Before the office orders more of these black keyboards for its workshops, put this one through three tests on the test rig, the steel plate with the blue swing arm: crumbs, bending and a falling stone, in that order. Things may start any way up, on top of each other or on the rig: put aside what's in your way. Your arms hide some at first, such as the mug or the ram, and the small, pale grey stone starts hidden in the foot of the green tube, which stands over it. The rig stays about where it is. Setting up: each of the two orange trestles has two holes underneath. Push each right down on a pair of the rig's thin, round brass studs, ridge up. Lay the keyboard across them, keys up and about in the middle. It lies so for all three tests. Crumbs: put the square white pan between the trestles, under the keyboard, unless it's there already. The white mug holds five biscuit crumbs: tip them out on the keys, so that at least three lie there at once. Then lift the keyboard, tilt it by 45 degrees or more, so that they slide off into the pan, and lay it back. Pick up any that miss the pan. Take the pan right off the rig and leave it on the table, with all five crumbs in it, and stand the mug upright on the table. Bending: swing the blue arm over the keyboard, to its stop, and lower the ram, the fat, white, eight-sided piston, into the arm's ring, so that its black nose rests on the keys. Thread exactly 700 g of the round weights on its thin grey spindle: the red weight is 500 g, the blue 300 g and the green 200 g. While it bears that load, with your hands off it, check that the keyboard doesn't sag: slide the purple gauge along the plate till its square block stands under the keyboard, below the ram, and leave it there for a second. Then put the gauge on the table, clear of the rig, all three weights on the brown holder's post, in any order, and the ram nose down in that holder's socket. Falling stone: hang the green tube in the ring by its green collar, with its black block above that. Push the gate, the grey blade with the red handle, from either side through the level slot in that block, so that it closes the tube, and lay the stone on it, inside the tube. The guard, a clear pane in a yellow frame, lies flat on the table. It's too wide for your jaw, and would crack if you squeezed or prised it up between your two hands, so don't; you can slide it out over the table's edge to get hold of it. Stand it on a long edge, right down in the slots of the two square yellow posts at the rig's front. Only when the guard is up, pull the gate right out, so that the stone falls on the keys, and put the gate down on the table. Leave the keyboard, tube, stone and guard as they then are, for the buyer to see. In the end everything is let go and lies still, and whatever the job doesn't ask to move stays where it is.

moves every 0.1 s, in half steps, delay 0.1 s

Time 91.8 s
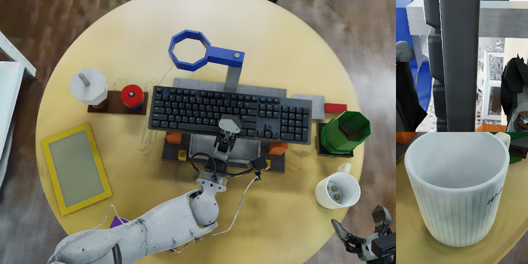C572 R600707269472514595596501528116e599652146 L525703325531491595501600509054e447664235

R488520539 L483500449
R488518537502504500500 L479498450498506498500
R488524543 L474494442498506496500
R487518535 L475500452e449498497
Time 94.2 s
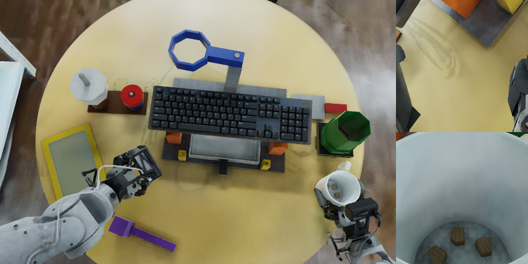C572 R594717286475514596597501526103e595664161 L469697294547564561555533423065e375627220

L447486495475498486500
L451490497479496490500
L462492498483496492500
L478496500491498495500
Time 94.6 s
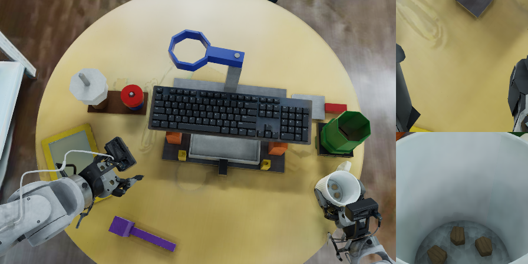C572 R594717286475514596597501526103e595664161 L461695292552568551558516420065e371616219

L482496502494500497505
L482496498489500495506
L478496502491498495500
L482496502494498497500
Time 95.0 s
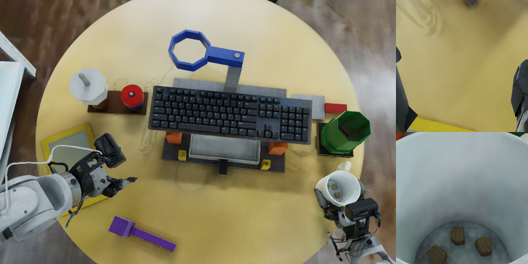C572 R594717286475514596597501526103e595664161 L458695291555570546558508419070e370611218

L484496500494498497500
L484496500494500497500
L484498502492500497500
L488498503
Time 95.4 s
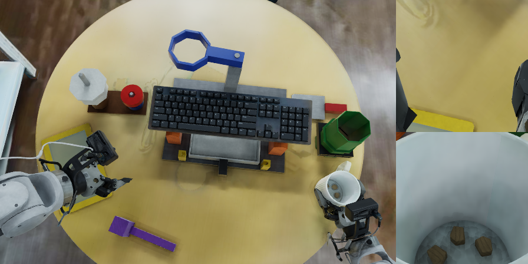C572 R594717286475514596597501526103e595664161 L455694290557571541559500419070e370608218

L494496505
L498496504
L500496504
L500496504
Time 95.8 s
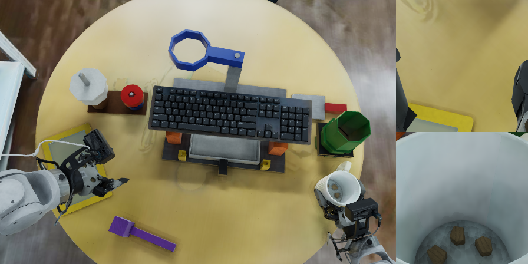C572 R594717286475514596597501526103e595664161 L454694290557571541559500419070e369607218

L500496504
L500498504
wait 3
R500470500
R500440500
R487410507505498491490
R475398514506496483490
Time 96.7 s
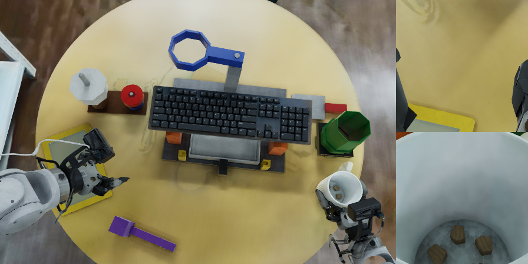C572 R594710286475517595597499526103e596661157 L454694291557571541559500419070e369607218

R452402521506492475490
R440408526505490469490
R430412529505488465490
R430412529505488465490
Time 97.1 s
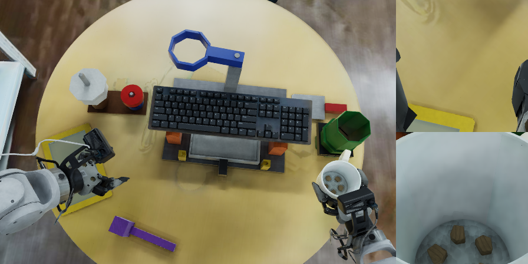C572 R585696289474522594594482530103e599657155 L454694291557571541559500419070e369607218

R429420535505486467490
R430424543507486467490
R435438552507488469490
R439450556505490471490
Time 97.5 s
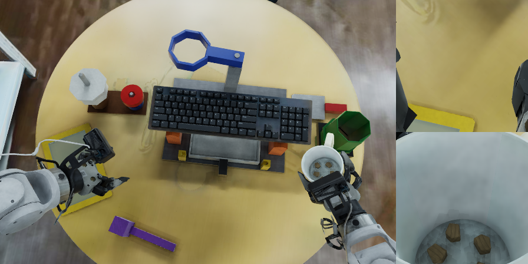C572 R572685295473529592583460538103e603657160 L454694291557571541559500419070e369607218

R454460547506492477490
R457468550506490481490
R456480561504490480490
R456480564506492479490
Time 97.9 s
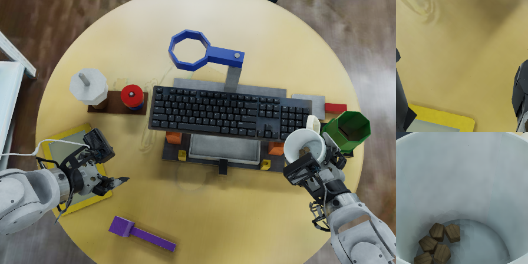C572 R564682304473535590572446543103e604661172 L454694291557571541559500419070e369607218

R458484566506494479490
R458494568504492480490
R457496570504492480490
R461494572504494482490
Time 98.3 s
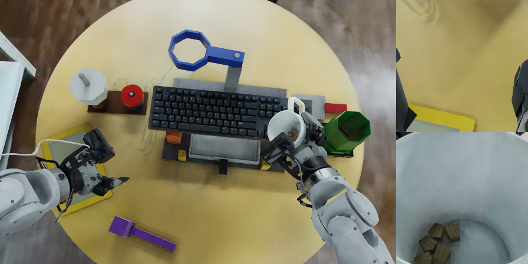C572 R556683316474539589561435546102e600665187 L454694291557571541559500419070e369607218

R459496570504492482490
R462496566504492482490
R474490547505496489490
R478488538503496492490
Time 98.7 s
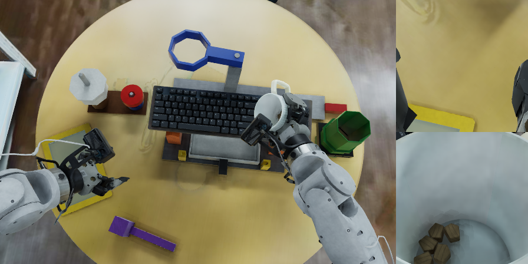C572 R549685329476542588549427548102e595666201 L454694291557571541559500419070e369607218

R479492536503496490490
R479490536503496492490
R483490530503496494490
R484490524504498496490
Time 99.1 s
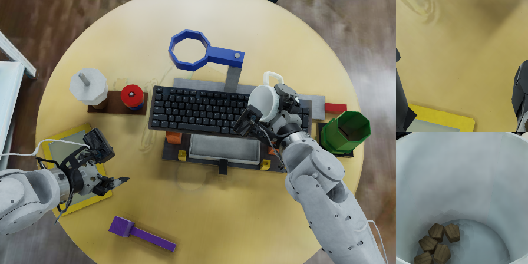C572 R546686334477544587543425549102e592665207 L454694291557571541559500419070e369607218

R486490519504498496490
R486490519
R490488519504498498490
R490488517504498496490
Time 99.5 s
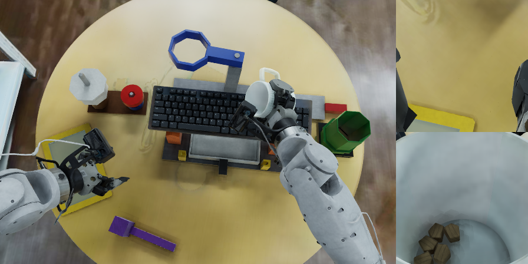C572 R545687338478544587541423550103e590665211 L454694291557571541559500419070e369607218

R488488517504496496490
R489488513
R493486509
R495486507
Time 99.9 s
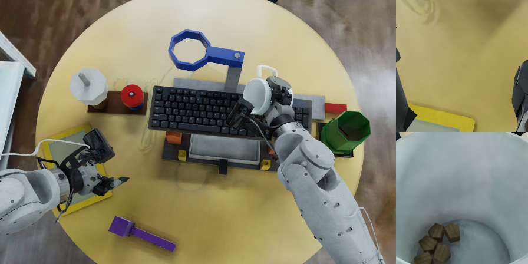C572 R544688339478545587538422550103e590664212 L454694291557571541559500419070e369607218

R495486507
R494486505
R496490504
R498492502
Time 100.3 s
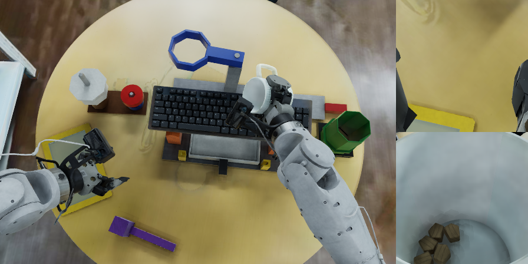C572 R543687340477544587538422550103e590664213 L454694291557571541559500419070e369607218

R498494502
hold
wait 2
R498502500503500486490
R496504498505502469490
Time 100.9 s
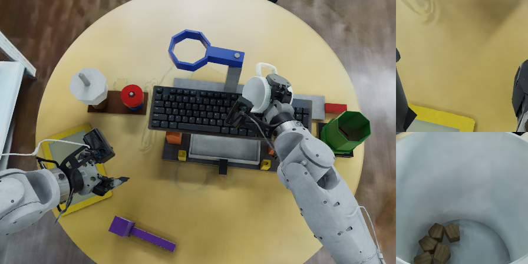C572 R543686340478544587537421549103e590664213 L454694291557571541559500419070e369607218

R490506497505500463490
R488506497505498465490
R490506499507498463490
R492506499507500463490
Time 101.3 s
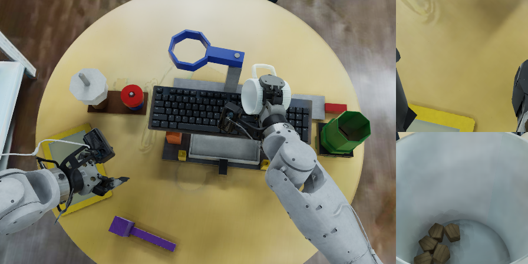C572 R542687340491543590513411544103e589663216 L454694291557571541559500419070e369607218

R490506497505500463490
R490502499503500464490
R490500499503500468490
R490500499505500471490
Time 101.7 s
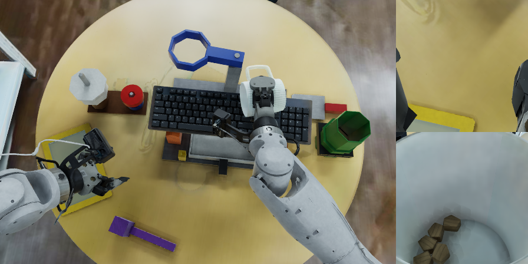C572 R540687339501542591493409542103e587662219 L454694291557571541559500419070e369607218

R492502499503500474490
R490502499503500474490
R492498499504500476490
R494500499502500480490
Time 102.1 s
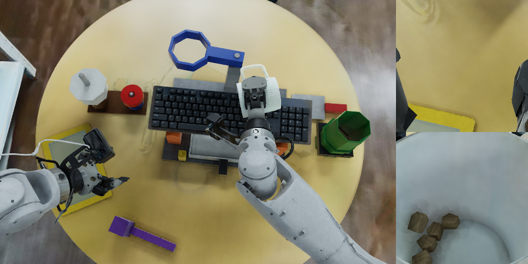C572 R538686339509538592474411538102e585662222 L454694291557571541559500419070e369607218

R496500498502500482490
R496498498502500484490
R496496498502502484490
R496494500502502484490
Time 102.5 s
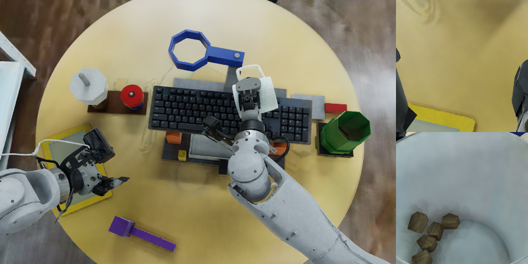C572 R537686339513535593464414537102e583661223 L454694291557571541559500419070e369607218

R496494500500500484490
R496494498500500484490
R496490500502502484490
R496490498502500484490
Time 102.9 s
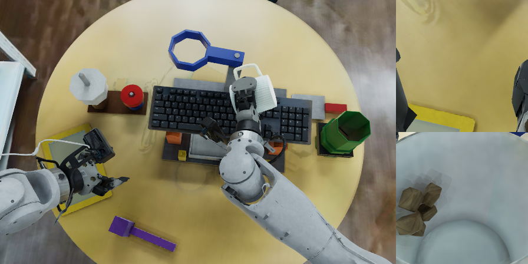C572 R535684339517532593455418536102e581661225 L454694291557571541559500419070e369607218

R496490498502500482490
R496490498504502482490
R494488501504502484490
R494490501502500484490
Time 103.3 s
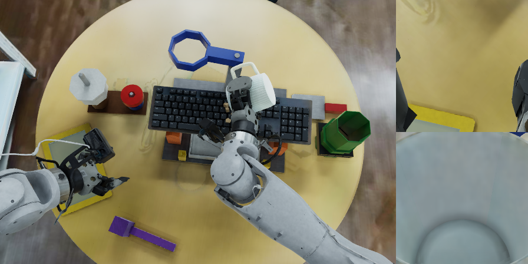C572 R534682339520528594447423534102e580660227 L454694291557571541559500419070e369607218

R496488500502500484490
R496486498502500484490
R498492498501502490490
hold
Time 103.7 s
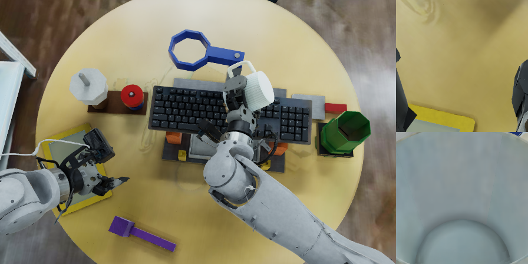C572 R533679338522525594439428533102e579659228 L454694291557571541559500419070e369607218

Re505494506
R506502501e507494505
R506500501
R506500499
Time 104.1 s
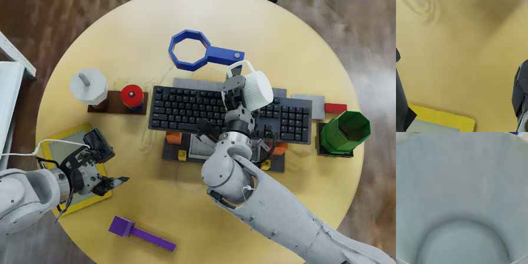C572 R532679338522525594439428533102e579659229 L454694291557571541559500419070e369607218

R504502500
hold
hold
hold
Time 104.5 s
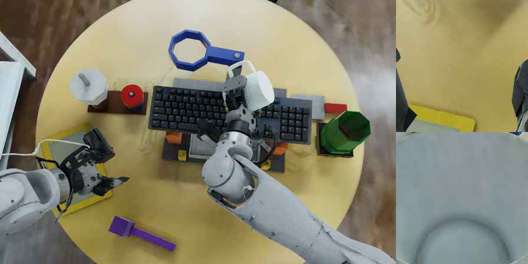C572 R533679338523525594439428534102e579659229 L454694291557571541559500419070e369607218

hold
hold
R506502501497500514490
R512504501495500531490
R518500502496500539490
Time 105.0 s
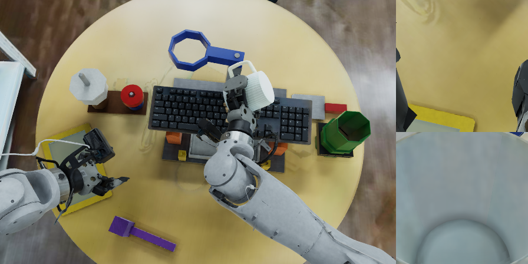C572 R534680339520529594446423535102e580659228 L454694291557571541559500419070e369607218

R518502502496500539490
R518502502493500537490
R516502500493500537490
R520500496496500539490
